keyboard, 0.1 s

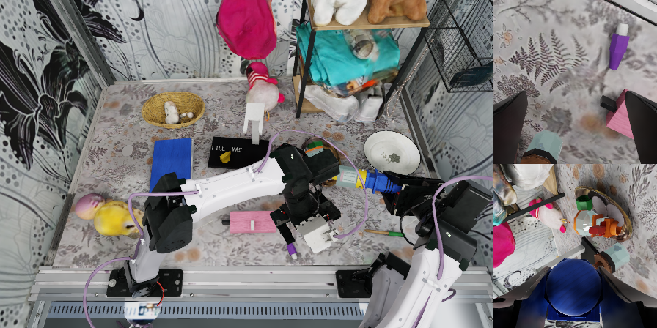R 331 666 328, -2 55 83, -7 83 -55, 42. L 124 736 247, 32 86 -39, -90 15 -41, 89. Camera 852, -3 86 50, 100 3 0

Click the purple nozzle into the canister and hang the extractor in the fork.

R> x42
